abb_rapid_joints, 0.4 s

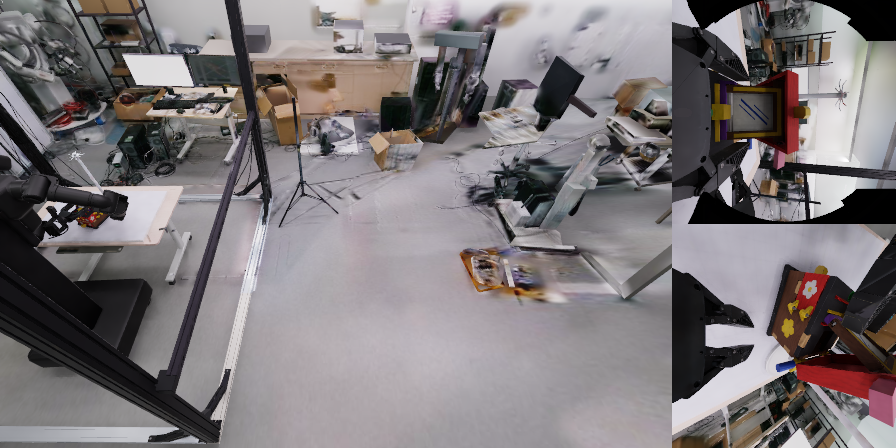R joints -22 -58 74 -91 -4 -5 -6, 394 -166 49, 58 57 -59, 80 -26 54, 35. L joints -5 27 -71 -86 12 -28 51, 367 -7 166, 96 -27 -2, -27 -96 0, 108. Camera -1253 -1711 1713, 67 -1 -74, -2 -100 0
T_ROB_R: MoveAbsJ [-21.9,-58.3,74.0,-91.4,-4.4,-5.2,-6.2], vmax, fine, tool0;
T_ROB_R: g_MoveTo 34.6;
T_ROB_L: MoveAbsJ [-5.1,26.9,-71.1,-86.1,11.7,-27.5,50.6], vmax, fine, tool0;
T_ROB_L: g_MoveTo 108.0;

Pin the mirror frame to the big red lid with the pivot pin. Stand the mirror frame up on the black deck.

T_ROB_R: g_MoveTo 36.1;
T_ROB_L: MoveAbsJ [-2.2,29.4,-72.1,-88.8,9.2,-28.3,53.1], vmax, fine, tool0;
